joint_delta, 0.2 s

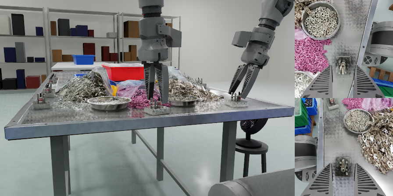R joints 16 -63 -105 -110 43 -41 41, 487 -147 47, 7 37 -93, 98 -17 1, 69. L joints -28 47 115 -107 -47 58 -40, 481 174 51, 1 -7 -100, -98 -18 0, 69. Camera -236 492 187, 91 -36 -17, -37 -93 0

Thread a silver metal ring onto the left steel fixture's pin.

R535475506472507474527501 L475455493539497523461460
